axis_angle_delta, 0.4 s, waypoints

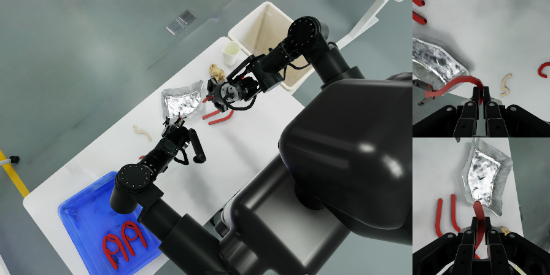R 410 -125 189, 47 8 -88, 87 -24 44, 13. L 411 80 166, 38 -8 -92, -23 96 -18, 8. Camera 112 169 1121, 19 -18 -96, -67 -74 0

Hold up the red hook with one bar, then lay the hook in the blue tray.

right position: 0.7 3.2 2.4; rotation: 0.20 -0.42 -0.89 7.0; gripper: 0.0
left position: 0.2 -3.0 2.7; rotation: -0.30 -0.68 0.67 8.8; gripper: 0.0
